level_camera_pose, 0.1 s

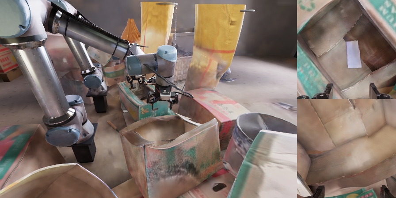R 67 442 619, -1 98 20, -100 -1 0, 88. L -97 532 1033, 0 100 0, 98 0 -20, 60. Camera 803, 0 53 85, 100 0 0
R517611405499598520400499500088 L476633508500600500598500480060

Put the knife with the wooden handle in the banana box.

L469633494499600500600501490060
